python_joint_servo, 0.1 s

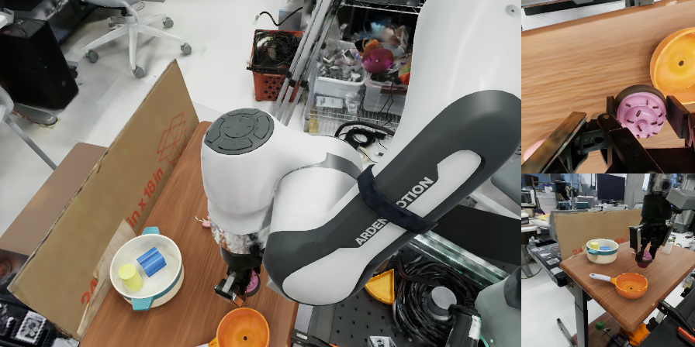R joints 17 8 -2 -145 2 153 18, 449 117 81, -1 1 -100, 10 100 1, 50. Camera 334 362 683, 22 -60 -77, -94 -35 0
arm.servo_j([0.291, 0.136, -0.041, -2.523, 0.028, 2.662, 0.322])
arm.gripper.move(0.050)

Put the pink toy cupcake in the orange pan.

arm.servo_j([0.351, 0.110, -0.008, -2.536, -0.023, 2.652, 0.410])
arm.gripper.move(0.010)
